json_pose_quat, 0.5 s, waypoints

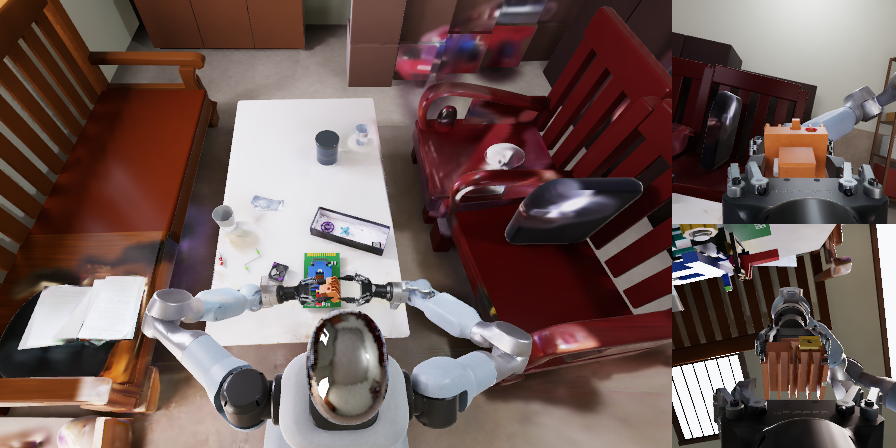R 381 -14 206, 4 99 13, -98 2 20, 82. L 379 14 199, 2 -99 13, -98 1 21, 64. Camera -90 32 1383, 53 -3 -85, -3 -100 2
{"right": {"position": [0.381, -0.014, 0.206], "rotation": [0.486, -0.405, 0.521, 0.573], "gripper": 0.082}, "left": {"position": [0.379, 0.014, 0.199], "rotation": [0.578, 0.518, -0.410, 0.478], "gripper": 0.064}}

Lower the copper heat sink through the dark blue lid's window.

{"right": {"position": [0.380, -0.011, 0.206], "rotation": [0.487, -0.405, 0.520, 0.573], "gripper": 0.030}, "left": {"rotation": [0.579, 0.519, -0.410, 0.478], "gripper": 0.023}}
